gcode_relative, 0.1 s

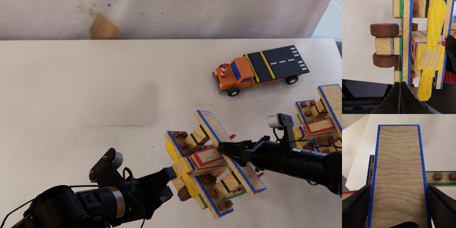R 258 -89 231, 41 78 -47, 31 -61 -73, 63. L 146 59 281, 31 -60 -73, 35 -65 68, 0. Camera 10 47 845, 48 0 -88, -1 -100 0

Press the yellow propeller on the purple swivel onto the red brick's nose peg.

T1 G91 G1 X0.0 Y0.0 Z0.0 A0.0 B0.0 C0.0 S22.6
T2 G91 G1 X0.0 Y0.0 Z0.0 A0.0 B0.0 C0.0 S0.2
